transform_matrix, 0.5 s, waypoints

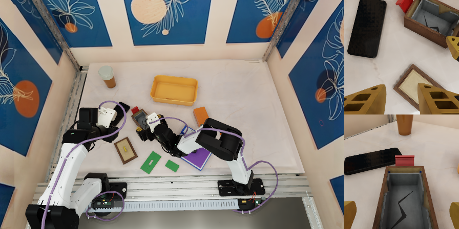R 298 114 78, 74 60 -31, 62 -79 -4, 92. L 233 261 151, 53 -20 -82, -35 -94 1, 32. Camera -172 -12 961, 51 0 -86, -2 -100 -2
right matrix: 0.265 0.617 0.741 0.298 0.165 -0.786 0.595 0.114 0.950 -0.035 -0.310 0.078; gripper: 0.092
left matrix: 0.772 -0.351 0.530 0.233 -0.286 -0.937 -0.203 0.261 0.567 0.005 -0.824 0.151; gripper: 0.032

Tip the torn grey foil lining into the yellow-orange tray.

right matrix: 0.306 0.614 0.728 0.300 0.237 -0.790 0.566 0.113 0.922 0.000 -0.387 0.032; gripper: 0.093
left matrix: 0.771 -0.353 0.530 0.232 -0.291 -0.936 -0.199 0.261 0.566 -0.001 -0.824 0.151
